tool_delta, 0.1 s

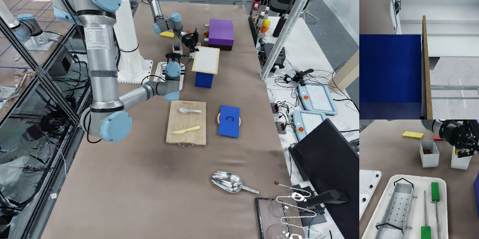R -33 818 928, -2 71 70, 100 1 2, 45. L 136 830 1187, 49 0 -87, 1 -100 0, 6. Camera 994, 1 82 57, 100 -1 0

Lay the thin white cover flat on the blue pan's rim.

R500500500500500500499 L500497500500500500494
